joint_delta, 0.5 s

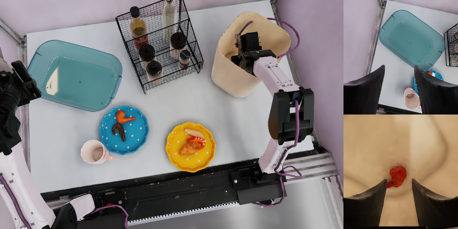R joints -2 114 79 -39 6 -1, 394 -335 37, 29 -10 -95, -6 -99 9, 46. L joints 9 85 112 -64 -1 -1, 352 371 385, 80 15 -58, 18 -98 0, 54. Camera 25 17 1046, 26 -4 -97, -17 -99 -1

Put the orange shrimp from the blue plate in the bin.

R510427574396523541501 L500500500500500500501
